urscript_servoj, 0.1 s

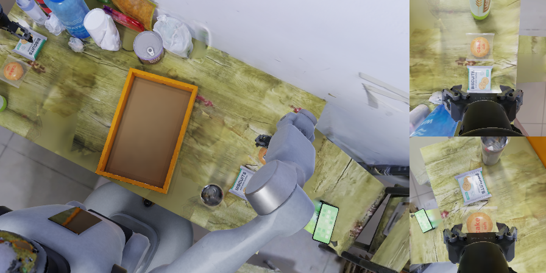R joints -139 -69 36 74 -2 43 -12, 466 -350 55, -16 5 -99, 30 96 0, 89. L joints 133 53 -13 -66 46 -32 -30, 457 579 94, 0 0 -100, -1 100 0, 101. Camera 258 -224 1383, 13 7 -99, 44 -90 0
servoj([-2.4200, -1.1999, 0.6278, 1.2887, -0.0306, 0.7448, -0.2061]) # right
rq_move(32) # right
servoj([2.3173, 0.9174, -0.2201, -1.1581, 0.7998, -0.5551, -0.5191]) # left
rq_move(2) # left

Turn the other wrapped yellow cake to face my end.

servoj([-2.3969, -1.1819, 0.6416, 1.3066, -0.0323, 0.7498, -0.2309]) # right
rq_move(39) # right
rq_move(0) # left
